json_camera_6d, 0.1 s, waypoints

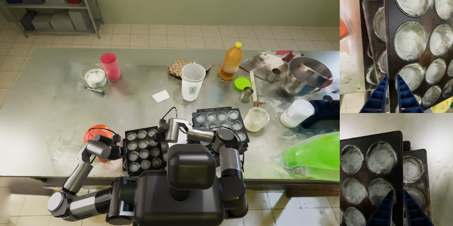R -71 183 1206, -32 32 89, 94 -1 34, 19. L -264 270 1151, 32 31 89, 92 -34 -21, 15. Camera 1243, 2 -52 -85
{"right": {"position": [-0.071, 0.183, 1.206], "rotation": [-0.117, -0.946, 0.303, 0.939, -0.006, 0.344], "gripper": 0.019}, "left": {"position": [-0.264, 0.270, 1.151], "rotation": [-0.232, -0.888, 0.397, 0.917, -0.335, -0.215], "gripper": 0.015}}

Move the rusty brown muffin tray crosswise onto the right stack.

{"right": {"position": [-0.065, 0.174, 1.199], "rotation": [-0.117, -0.949, 0.292, 0.943, -0.014, 0.332], "gripper": 0.000}, "left": {"position": [-0.263, 0.261, 1.144], "rotation": [-0.229, -0.890, 0.395, 0.921, -0.330, -0.208], "gripper": 0.000}}
